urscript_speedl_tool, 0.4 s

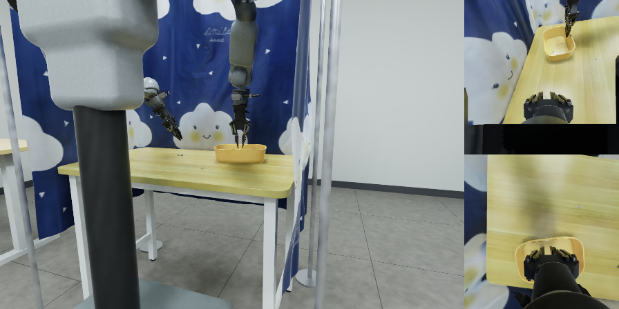R 36 190 1210, 1 100 7, -98 0 18, 20. L -266 169 1378, 52 85 7, -16 18 -97, 26. Camera 265, 0 18 98, 100 1 0

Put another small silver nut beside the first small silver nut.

speedl(in_tool([-0.023, -0.029, 0.066, 0.00, 0.00, 0.00]), a=5) # right
rq_move(194) # right
speedl(in_tool([0.027, 0.008, -0.008, 0.00, 0.00, 0.00]), a=5) # left
rq_move(179) # left
